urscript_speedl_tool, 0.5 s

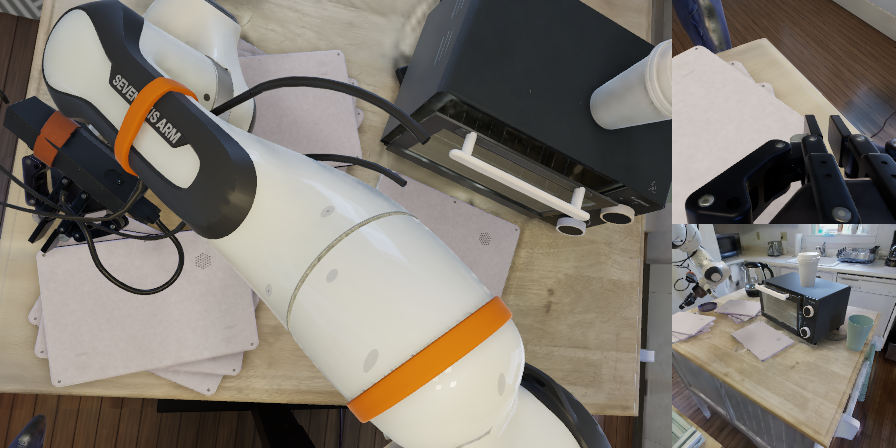R -182 677 33, -54 52 -67, -78 -1 62, 14. Camera 735, 26 96 8, 97 -26 0

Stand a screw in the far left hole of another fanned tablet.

speedl(in_tool([0.000, 0.000, -0.033, 0.00, -0.28, -0.01]), a=5)
rq_move(213)
